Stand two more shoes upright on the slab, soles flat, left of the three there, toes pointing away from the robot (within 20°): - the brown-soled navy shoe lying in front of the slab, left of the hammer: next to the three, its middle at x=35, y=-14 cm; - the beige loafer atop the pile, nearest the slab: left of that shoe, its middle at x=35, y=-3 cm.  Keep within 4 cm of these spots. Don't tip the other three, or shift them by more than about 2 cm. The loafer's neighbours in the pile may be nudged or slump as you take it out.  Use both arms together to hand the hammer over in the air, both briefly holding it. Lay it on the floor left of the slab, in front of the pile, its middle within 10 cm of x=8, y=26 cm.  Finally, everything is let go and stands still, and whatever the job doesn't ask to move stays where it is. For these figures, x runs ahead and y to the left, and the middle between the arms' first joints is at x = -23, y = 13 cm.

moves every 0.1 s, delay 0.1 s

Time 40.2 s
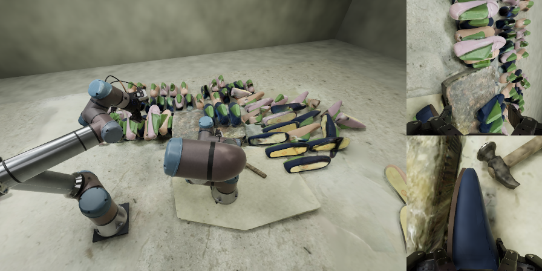C543 R516724450511598515524512404068 L429646451530576557506438579087

R482396493469510500490
R472395495465510500490
R463397499463511499490
R445410506462511499490
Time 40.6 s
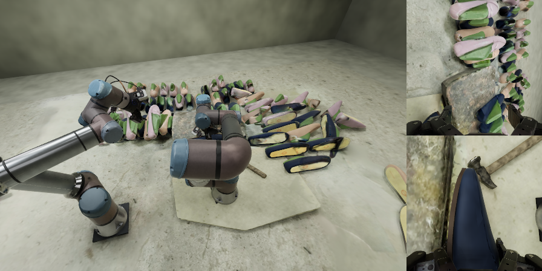C543 R511700449510599487516486402068 L429646451530576557506438579087

R431422513462511499490
R416441521463511500490
R406455527465511500490
R399467531466510500490
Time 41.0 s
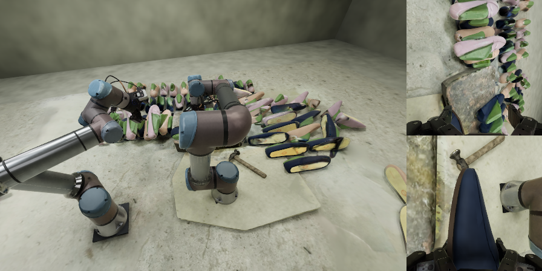C543 R494682452508590456507456411068 L429646451530576557506438579087

R395474533467510499490
R397479532468509499490
R401482531470509499490
R413485527474508500490
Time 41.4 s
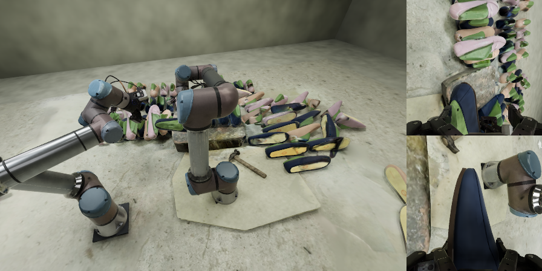C543 R470676460504574433500433426068 L429646451530576557506438579087

R424487523478507500490
R442490517483505500490
R457493512487504500490
R473495508492502500490
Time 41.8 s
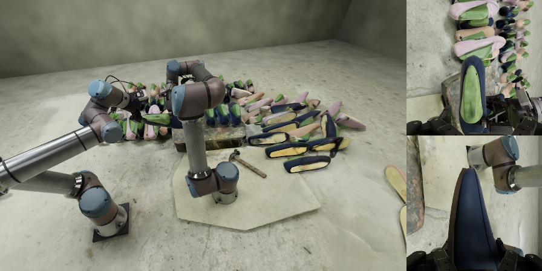C543 R453673465500561421496421439068 L429646451530576557506438579087

R484497504495501500490
R491498502
R495498500
R497499500
